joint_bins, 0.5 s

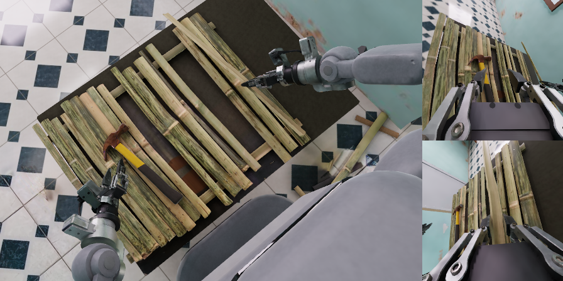R joints -44 14 -36 90 105 -6 -15, 419 -320 118, 55 50 -67, 3 -81 -58, 28. L joints 64 -35 8 -112 -81 6 -15, 436 142 186, 69 -46 -56, -13 -84 53, 50. Camera 140 43 1157, 19 -15 -97, -62 -78 0

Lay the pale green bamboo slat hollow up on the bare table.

128 121 124 133 105 137 158 0 128 136 134 114 154 133 93 146
